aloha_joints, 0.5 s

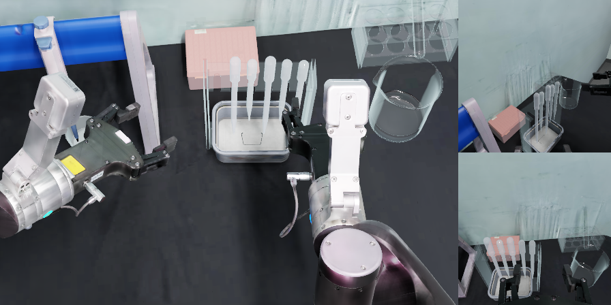R joints 25 20 -31 -117 55 44 -63, 542 -123 260, 94 -4 -34, -4 -100 0, 59. L joints -51 56 56 -105 -65 25 -9, 529 92 251, 63 -68 -37, -74 -68 0, 59. Camera 85 10 1064, 45 -2 -89, -4 -100 0
[-0.892, 0.970, 0.970, -1.829, -1.141, 0.428, -0.149, 0.85, 0.429, 0.346, -0.549, -2.044, 0.953, 0.771, -1.093, 0.85]

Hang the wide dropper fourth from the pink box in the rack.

[-0.892, 0.970, 0.970, -1.829, -1.141, 0.428, -0.149, 0.87, 0.356, 0.407, -0.467, -2.118, 0.964, 0.800, -1.046, 0.86]
